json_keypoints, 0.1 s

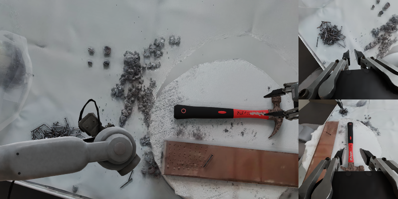R 504 -232 206, -12 69 -71, 98 17 0, 49. L 343 210 105, 20 27 -94, 82 -58 1, 16. Camera 148 19 1288, 27 6 -96, 21 -98 0
{"right": {"points": [518.6, -315.0, 290.8, 469.7, -237.8, 205.6, 537.9, -225.8, 205.6]}, "left": {"points": [319.6, 177.9, 218.1, 358.3, 200.0, 105.2, 328.7, 220.8, 105.0]}}

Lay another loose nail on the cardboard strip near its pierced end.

{"right": {"points": [518.9, -314.9, 291.1, 469.6, -237.9, 205.9, 538.4, -225.7, 205.8]}, "left": {"points": [328.6, 220.2, 173.5, 362.4, 250.3, 60.8, 329.2, 265.3, 60.8]}}
